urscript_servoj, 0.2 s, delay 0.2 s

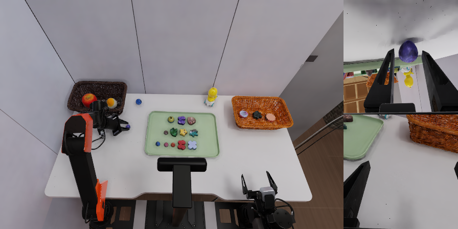R joints -1 2 -2 2 5 -11, 127 -319 125, 100 7 -6, 8 -98 19, 94. L joints 5 118 -70 20 -40 -107, 406 265 20, 32 -60 -73, 93 34 13, 31. Camera -111 29 900, 56 0 -83, 2 -100 2
servoj([-0.0122, 0.0294, -0.0315, 0.0355, 0.0788, -0.1980]) # right
rq_move(0) # right
servoj([0.0922, 2.0629, -1.2195, 0.3511, -0.6912, -1.8715]) # left
rq_move(172) # left

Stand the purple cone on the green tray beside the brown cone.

servoj([0.0863, 2.0668, -1.2122, 0.3350, -0.6902, -1.8780]) # left
rq_move(255) # left
